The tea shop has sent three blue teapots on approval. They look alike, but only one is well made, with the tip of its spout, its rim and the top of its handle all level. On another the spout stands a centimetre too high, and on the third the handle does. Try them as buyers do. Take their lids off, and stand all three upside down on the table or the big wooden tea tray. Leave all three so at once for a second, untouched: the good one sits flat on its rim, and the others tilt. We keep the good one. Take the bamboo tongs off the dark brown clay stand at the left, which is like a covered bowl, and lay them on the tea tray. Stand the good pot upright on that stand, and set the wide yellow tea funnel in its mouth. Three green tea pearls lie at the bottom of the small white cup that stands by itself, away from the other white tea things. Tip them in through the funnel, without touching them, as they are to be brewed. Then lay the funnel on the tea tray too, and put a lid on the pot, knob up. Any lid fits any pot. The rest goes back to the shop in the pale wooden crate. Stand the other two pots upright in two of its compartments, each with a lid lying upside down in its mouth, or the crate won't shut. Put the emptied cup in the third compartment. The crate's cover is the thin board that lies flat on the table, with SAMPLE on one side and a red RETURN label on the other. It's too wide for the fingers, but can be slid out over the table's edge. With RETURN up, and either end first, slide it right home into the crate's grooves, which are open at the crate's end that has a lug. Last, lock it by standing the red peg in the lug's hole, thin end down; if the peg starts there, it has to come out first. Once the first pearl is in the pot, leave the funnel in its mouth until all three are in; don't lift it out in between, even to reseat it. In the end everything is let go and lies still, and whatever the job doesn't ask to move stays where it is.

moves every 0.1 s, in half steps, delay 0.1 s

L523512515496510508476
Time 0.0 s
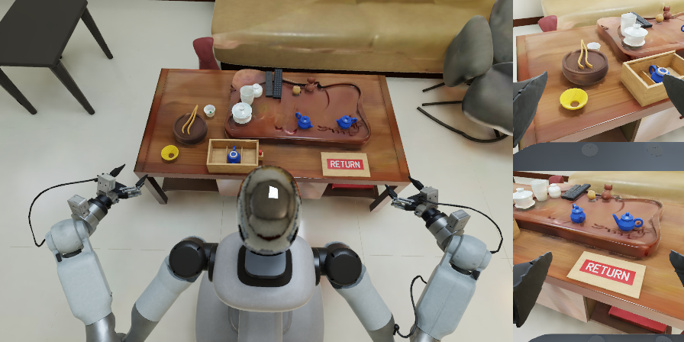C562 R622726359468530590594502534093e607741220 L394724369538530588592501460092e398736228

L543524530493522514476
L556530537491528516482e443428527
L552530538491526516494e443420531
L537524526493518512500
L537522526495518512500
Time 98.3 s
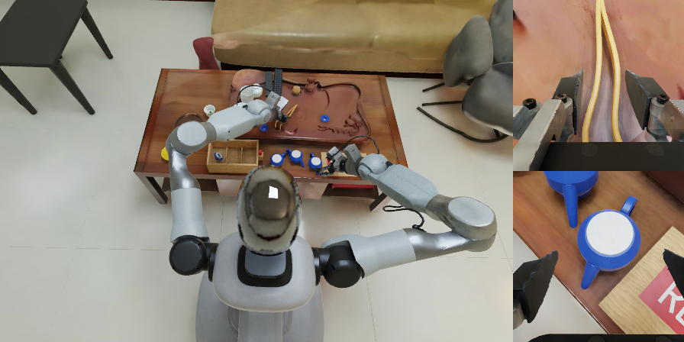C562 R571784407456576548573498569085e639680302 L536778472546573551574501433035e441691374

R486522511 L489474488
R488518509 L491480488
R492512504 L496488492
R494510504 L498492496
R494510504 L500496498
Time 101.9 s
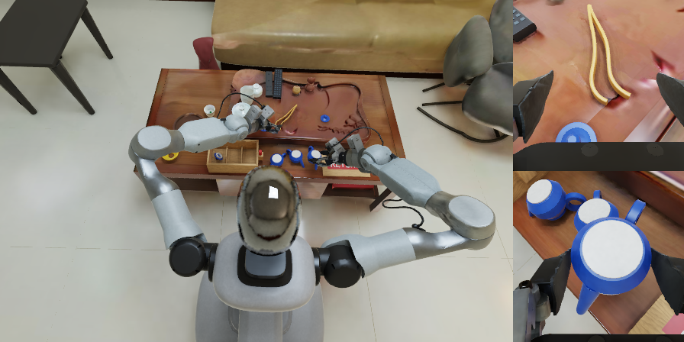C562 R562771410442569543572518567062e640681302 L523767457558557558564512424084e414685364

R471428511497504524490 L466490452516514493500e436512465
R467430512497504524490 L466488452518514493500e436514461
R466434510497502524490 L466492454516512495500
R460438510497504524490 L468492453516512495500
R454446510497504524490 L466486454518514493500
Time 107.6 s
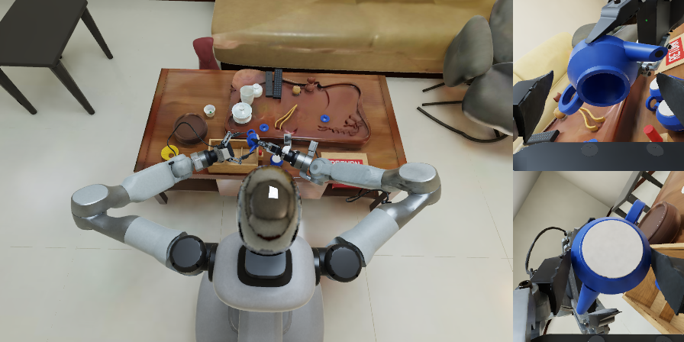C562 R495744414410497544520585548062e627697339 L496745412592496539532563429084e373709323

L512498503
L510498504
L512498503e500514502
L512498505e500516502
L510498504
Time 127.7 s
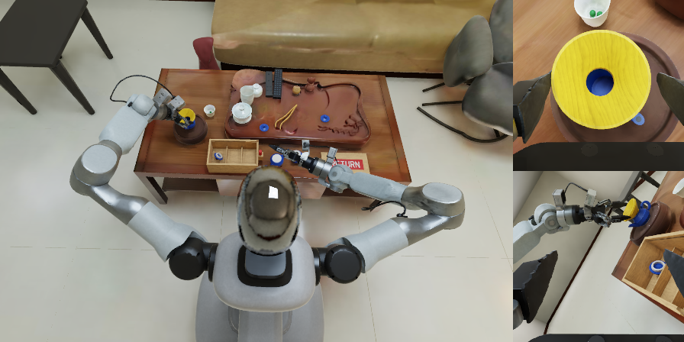C562 R513742405410497544520585548085e638697321 L420764458532581549567517428082e389673335

L502500500500500500488
L502500500500500500494
L502500500500500500494
L502500500500500500494
L502500500500500500504
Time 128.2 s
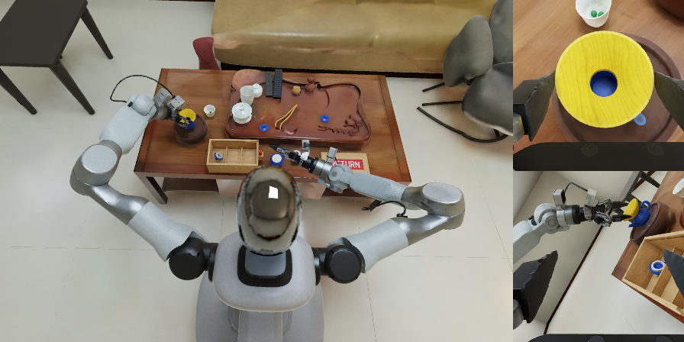C562 R513742405410497544520585548085e638697321 L420764459532581550567517428079e389673336

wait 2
L500500500494500496500
L498498500488500495500
L494498506488500495500
L494500508488500495500
L492502508488498495500
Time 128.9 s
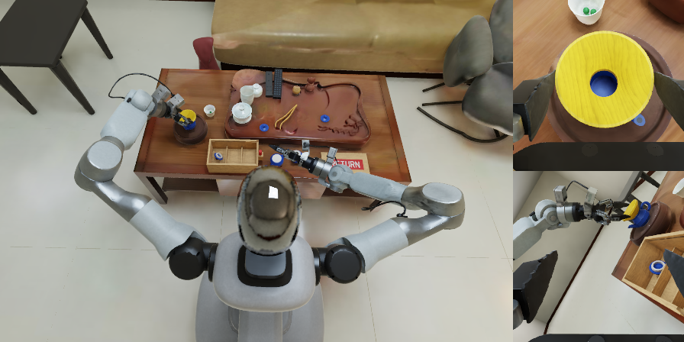C562 R513742405410497544520585548085e638697321 L421764458536583542567508426079e391673339

L492500508490498496500
L494502506
L494504504
L496504502500500500514
L498504502500500500513
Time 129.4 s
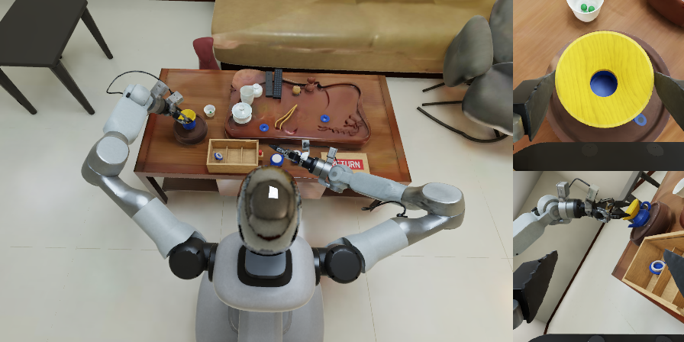C562 R513742405410497544520585548085e638697321 L420764459538584538568503427080e394674343

L498502502500500500510
hold
hold
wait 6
L492472490
L483446481
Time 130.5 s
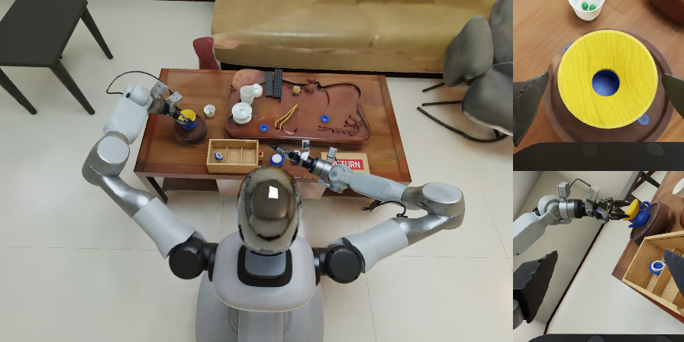C562 R513742405410497544520585548085e638697321 L420764459538585538568502426091e394674343

L483432487502486500494
L494436492502474500494
L522450503502470498488
L539460514502466498488
L553478520502464498491e528460499
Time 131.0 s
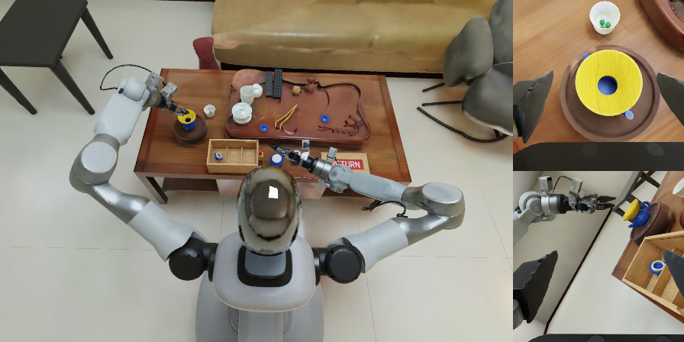C562 R513742405410497544520585548085e638697321 L418749459530583547581503442082e392667335

L557488525504464500500e541456510
L549508524502466502500
L547520524500464500500
L549528526500464500500e558476537
L549532526502466500500e568474543
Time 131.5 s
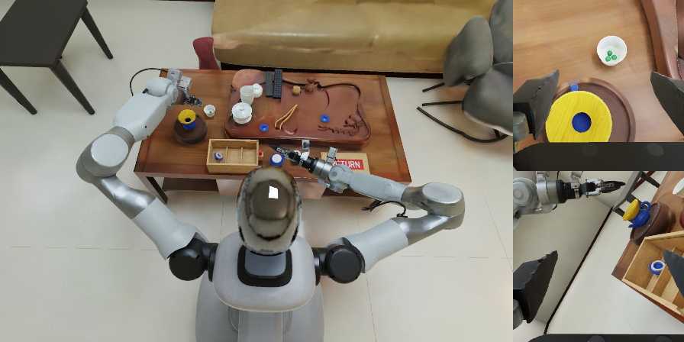C562 R513742405410497544520585548085e638697321 L431747467513581557596503474076e400661339

L533542524502464502500
L527550523500462502500
L529552523502464500500
L527548527504464500500e527544553
L517554523502462500500e519560553
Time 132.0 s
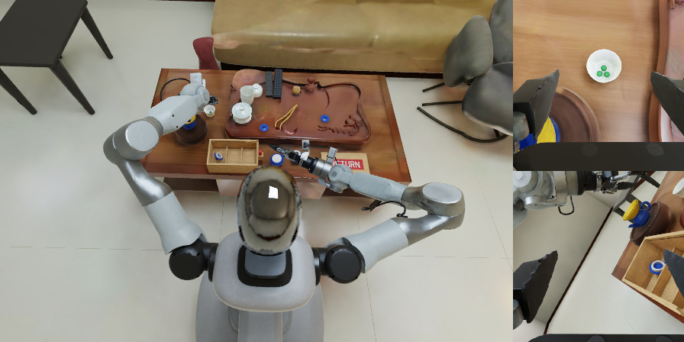C562 R513742405410497544520585548085e638697321 L440757474492579561600503508076e415661351

L521556521502462496500
L511532514502480498500
L503528512502482500500e501546526
L497530514504474500500e499560530
L508542508502478498500
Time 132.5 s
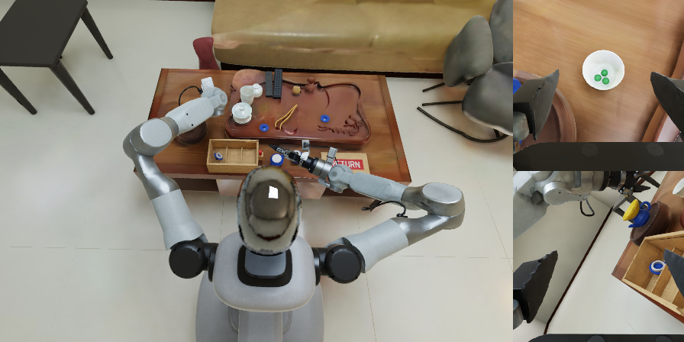C562 R513742405410497544520585548085e638697321 L442768478477578559594502534076e419673361

L504520506500488500500
L498512506500490500500
L496514506502488500500e491548514
L498520504502488500500e485558515
L502520502500490496500
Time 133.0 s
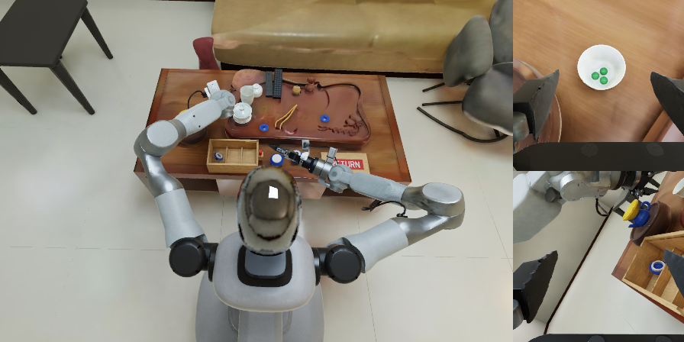C562 R513742405410497544520585548085e638697321 L443774480470577556589502546076e421683366

L500512504500492498500
L498508504502492500500
L498510502500492500500e492544508
L498510502500492500500e488552507
L500514500500494498500
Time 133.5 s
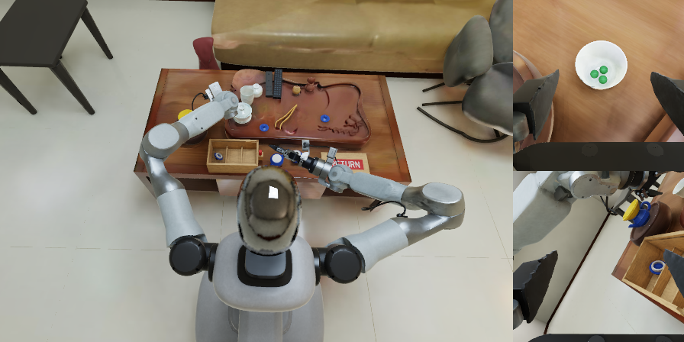C562 R513742405410497544520585548085e638697321 L443777481466577554585501552076e421691369

L500506500
hold
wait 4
L492514510
L489524517
L487530515
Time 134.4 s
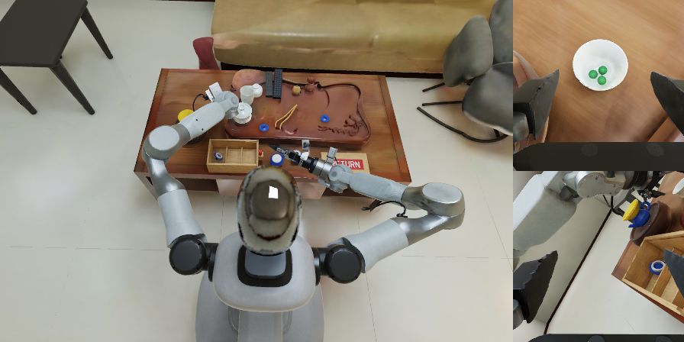C562 R513742405410497544520585548085e638697321 L443779482466577554584500554076e421695369

L487524513e496546504
L488520511e492550502
L492520506
L496512506
L496510506
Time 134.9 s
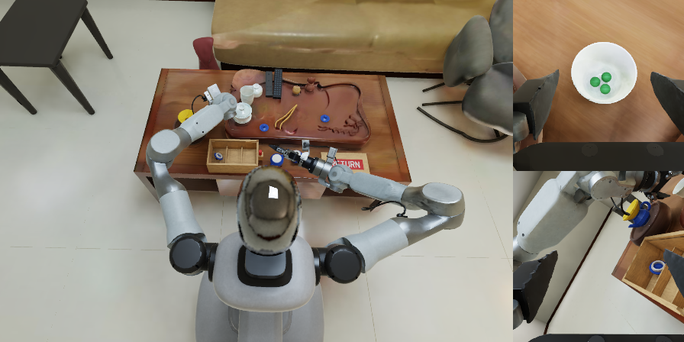C562 R513742405410497544520585548085e638697321 L440784485465577554584500554076e421703370

L498510506e500522502
L496510504e500526502
L496512502
L494510502
L498506502500500500494
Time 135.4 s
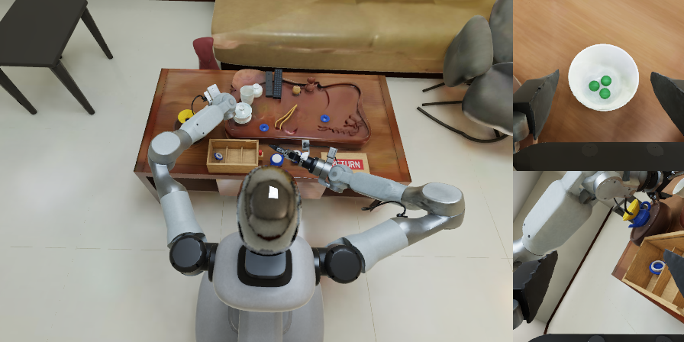C562 R513742405410497544520585548085e638697321 L439786486465577554584500554076e421707371

L502502500498500500494
L502502500498500500488
L500502500500500500488
L500502500500500500488
L500502498500500500488
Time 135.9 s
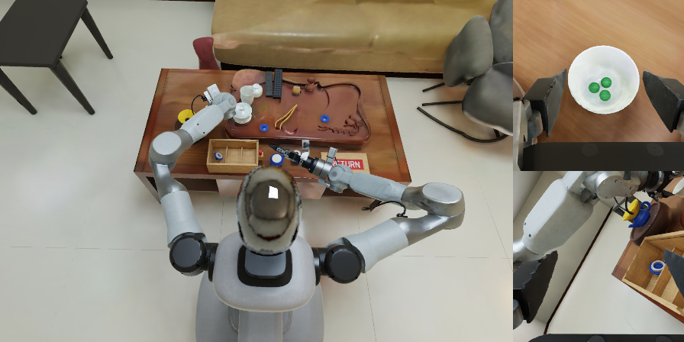C562 R513742405410497544520585548085e638697321 L439786487465577554584501554062e422707371

L500502498500500500488
L500502498500500500488
L500502498500500500489
L500502498500500500494
L500502498498500500494
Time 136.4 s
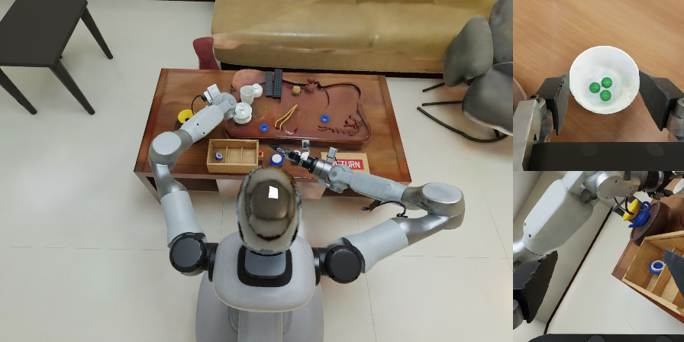C562 R513742405410497544520585548085e638697321 L439786487465577554584500554054e422707371

L500502498498500500494
L500502500500500500504
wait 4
L500478498498504500500
L500454498498506502500
L498448502498518508500
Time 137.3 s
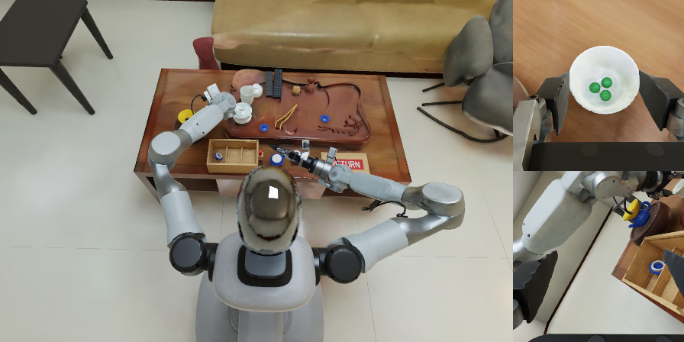C562 R513742405410497544520585548085e638697321 L439784486465577553585501553054e421706370

L502460502497532512500
L496472496497536514500
L496470496497536514500
L500470494495536514500
L498470494497534514500
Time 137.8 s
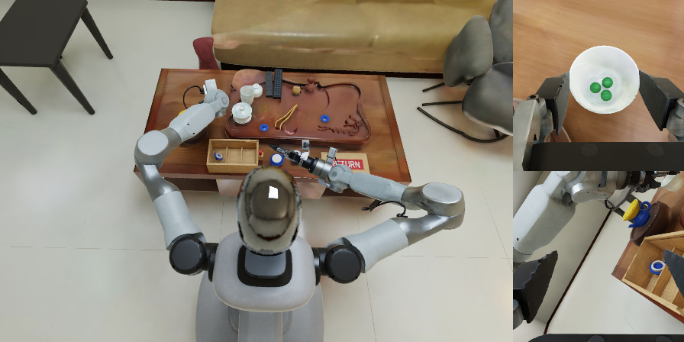C562 R513742405410497544520585548085e638697321 L438775487473575560595512527054e413698366

L496470494497534516500
L494472492495536516500
L494470494495536514500
L490470494497534514500
L490472492497534514500e491442476
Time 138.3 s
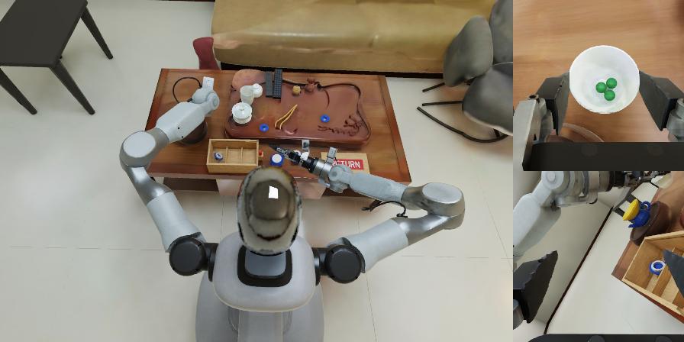C562 R513742405410497544520585548085e638697321 L437766486485574565596527491054e406690360

L492474490497534514500e499434478
L484468493497534518500
L484472491495534516500
L482474491497532514500
L480474491497532514500e509444480
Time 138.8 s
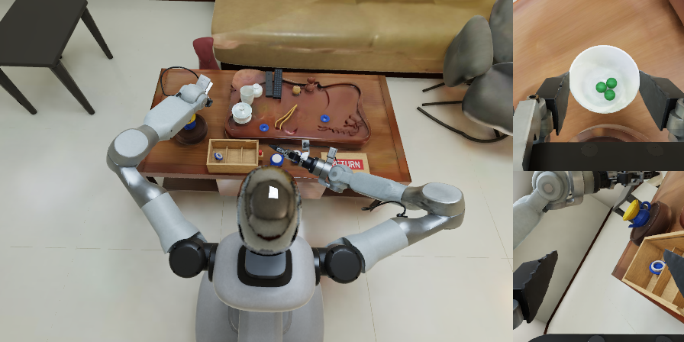C562 R513742405410497544520585548085e638697321 L436761484495575565585537463054e404679355

L481474489497532514500e519438481
L476470491497532518500
L474472493497532516500
L476474493499534516500
L474474491499534516500e509470488
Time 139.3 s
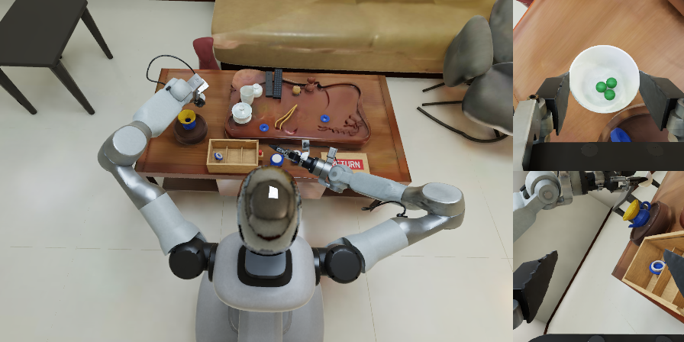C562 R513742405410497544520585548085e638697321 L432755481506578562563545437054e405669350

L473476489497532514500e510474490
L472476491497532516500
L472478491499532514500
L472480491499532514500
L469482489497532514500
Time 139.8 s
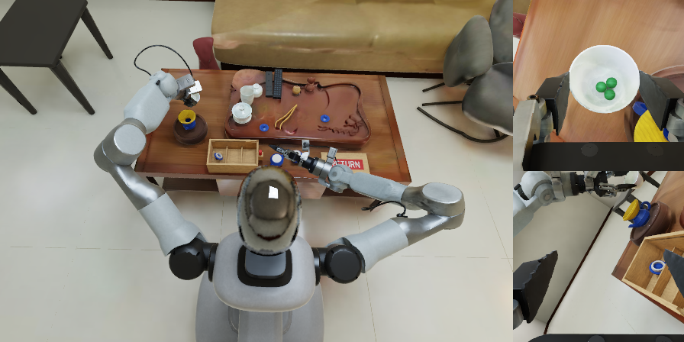C562 R513742405410497544520585548085e638697321 L428751477515581556533549419054e406665348

L469482489497532516500
L470484491499532516500
L471488489499532514500
L469494489497532514500
L469498489497534514500
